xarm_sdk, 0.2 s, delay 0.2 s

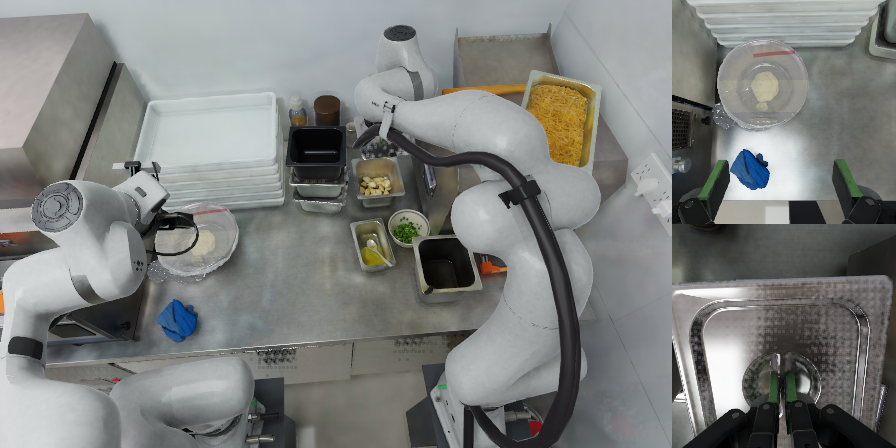R 669 -169 294, 11 -1 -99, 5 -100 2, 8. L 345 376 395, 47 1 -89, 0 -100 -1, 91. Camera -123 23 1099, 53 -3 -85, -8 -100 -2
right.set_servo_cartesian([669.2, -169.2, 293.5, 178.9, -6.1, 3.2])
right.set_gripper_position(78)
left.set_servo_cartesian([345.4, 376.3, 394.7, -179.5, -27.7, 0.0])
left.set_gripper_position(850)

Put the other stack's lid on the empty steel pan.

right.set_servo_cartesian([670.5, -145.6, 322.8, 180.4, -6.2, 29.9])
right.set_gripper_position(2)
